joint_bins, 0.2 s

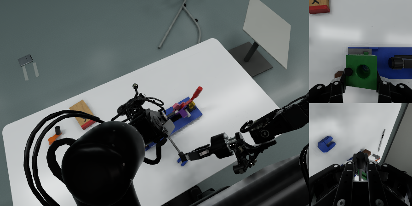R joints 51 -37 -6 120 129 10 15, 223 1 106, 23 78 -58, -10 62 78, 18. L joints -122 1 52 -95 -19 -3 27, 378 111 126, 30 3 -95, 10 -99 0, 49. Camera 136 167 847, 40 -20 -89, -45 -89 0

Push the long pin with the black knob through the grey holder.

120 139 134 119 126 127 124 0 128 128 128 128 128 128 128 20
